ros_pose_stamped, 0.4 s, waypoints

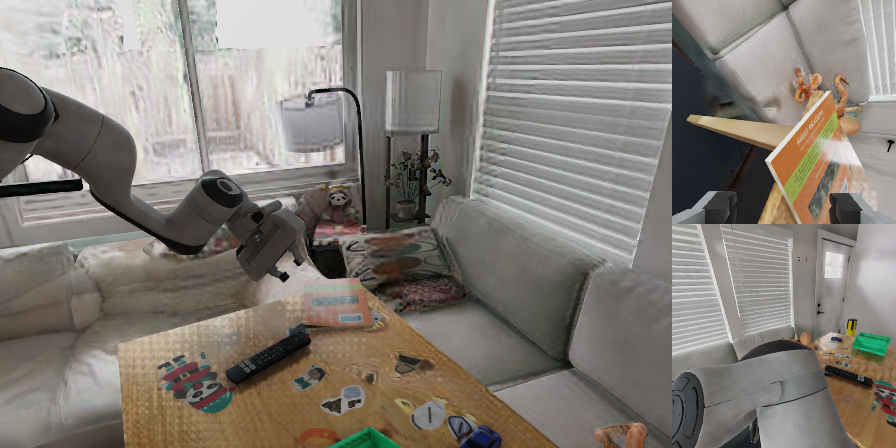R 608 424 40, 53 -54 -65, 46 -46 76, 52. Camera 430 -427 474, 30 89 -36, 95 -33 -2
pose: {position: {x: 0.6079, y: 0.4242, z: 0.0398}, orientation: {x: 0.839, y: 0.347, z: 0.155, w: 0.389}}
gripper: {position: 0.0517}

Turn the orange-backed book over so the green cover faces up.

pose: {position: {x: 0.6475, y: 0.3982, z: 0.0023}, orientation: {x: 0.794, y: 0.324, z: 0.195, w: 0.476}}
gripper: {position: 0.0521}
